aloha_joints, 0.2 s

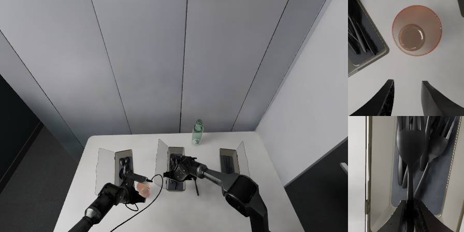R joints 43 118 -79 5 42 39, 313 1 70, 13 20 -97, 2 -98 -20, 7. L joints -24 68 -37 -2 46 -6, 212 211 151, 27 -11 -96, -28 -96 3, 26. Camera -62 36 976, 68 -4 -73, -5 -100 1
[-0.419, 1.188, -0.638, -0.028, 0.805, -0.106, 0.28, 0.749, 2.060, -1.373, 0.092, 0.735, 0.685, 0.07]

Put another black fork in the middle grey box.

[-0.327, 1.061, -0.444, -0.022, 0.697, -0.028, 0.29, 0.752, 2.132, -1.356, 0.106, 0.643, 0.668, 0.00]
